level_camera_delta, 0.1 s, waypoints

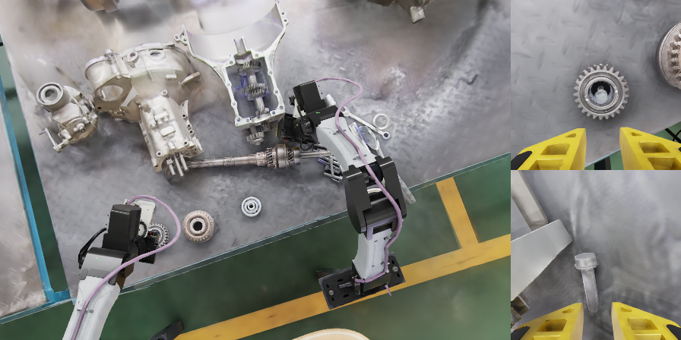R 85 1165 351, -37 92 14, 92 38 -6, 18. L -264 1065 61, 4 96 27, 99 0 -16, 22. Camera 1187, 0 98 21, 100 0 0

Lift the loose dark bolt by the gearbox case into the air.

R496501504502500500499 L500482499502500500499
